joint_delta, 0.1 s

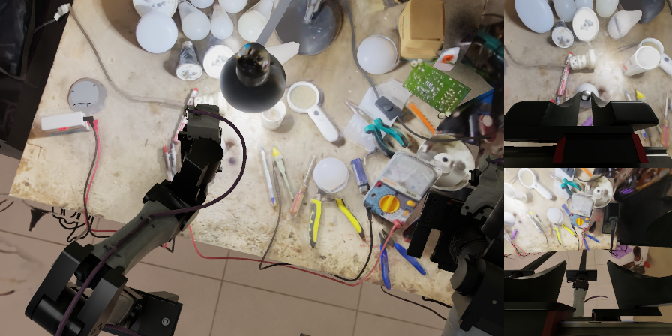R joints -11 84 109 -87 -5 -10, 271 -271 316, 47 0 -88, 1 -100 0, 87. L joints -18 87 36 15 -23 -16, 377 171 70, 83 15 -54, 17 -99 0, 22. Camera 122 0 1154, 20 6 -98, 29 -96 0

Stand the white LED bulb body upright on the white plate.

L502467530436502502491
